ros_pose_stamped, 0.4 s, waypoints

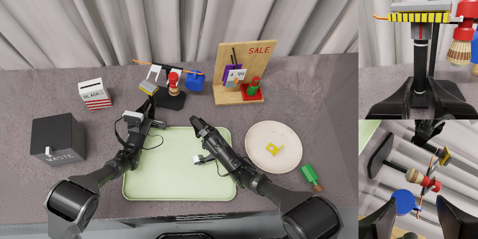R 388 -62 113, 83 56 -1, -24 37 90, 51. L 480 94 80, 95 -30 -5, -30 -95 2, 15. Camera 17 -8 848, 46 0 -89, -3 -100 -2
right_pose: {position: {x: 0.3881, y: -0.0622, z: 0.1127}, orientation: {x: 0.180, y: 0.687, z: 0.532, w: 0.461}}
right_gripper: {position: 0.0509}
left_pose: {position: {x: 0.4797, y: 0.0943, z: 0.0802}, orientation: {x: 0.718, y: -0.102, z: 0.680, w: 0.111}}
left_gripper: {position: 0.0155}

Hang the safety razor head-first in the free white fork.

right_pose: {position: {x: 0.3883, y: -0.0621, z: 0.1128}, orientation: {x: 0.180, y: 0.687, z: 0.532, w: 0.461}}
right_gripper: {position: 0.0521}
left_pose: {position: {x: 0.4812, y: 0.0945, z: 0.0931}, orientation: {x: 0.695, y: -0.102, z: 0.702, w: 0.111}}
left_gripper: {position: 0.0001}
